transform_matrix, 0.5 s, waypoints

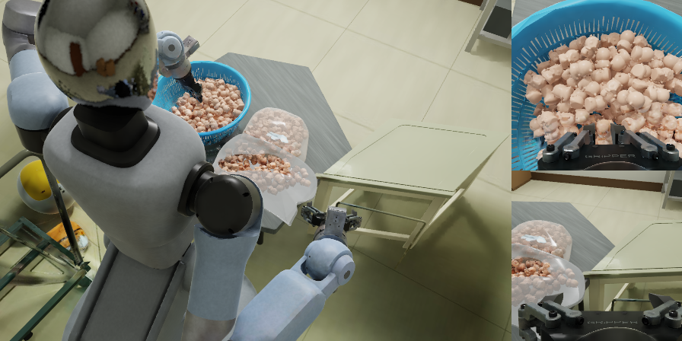R 296 -339 213, 79 20 -59, 25 -97 1, 103. L 541 224 110, 30 -8 -95, -25 -97 0, 20. Camera -345 -422 1263, 51 24 -82, 45 -89 1
right matrix: 0.566 0.247 0.787 0.296 0.151 -0.969 0.195 -0.339 0.810 0.008 -0.586 0.213; gripper: 0.103
left matrix: 0.921 -0.252 0.297 0.541 -0.240 -0.968 -0.078 0.224 0.307 0.000 -0.952 0.110; gripper: 0.020

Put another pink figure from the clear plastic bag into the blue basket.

left matrix: 0.925 -0.245 0.291 0.541 -0.233 -0.969 -0.076 0.227 0.301 0.002 -0.954 0.099; gripper: 0.038
